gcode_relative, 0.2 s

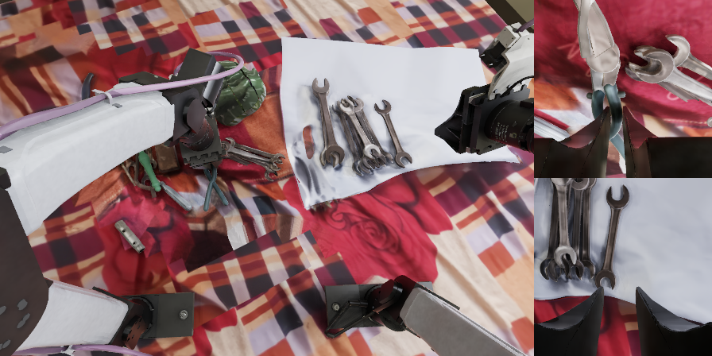R 306 -346 165, 67 17 -72, 29 -96 4, 29. L 296 96 43, 17 -1 -99, 18 -98 4, 11. Camera 104 -8 584, 27 -3 -96, -4 -100 2

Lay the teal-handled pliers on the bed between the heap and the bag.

T1 G91 G1 X0.0 Y0.0 Z0.0 A0.0 B0.0 C0.0 S29.7
T2 G91 G1 X-0.7 Y0.5 Z-5.9 A0.0 B0.0 C0.0 S0.0
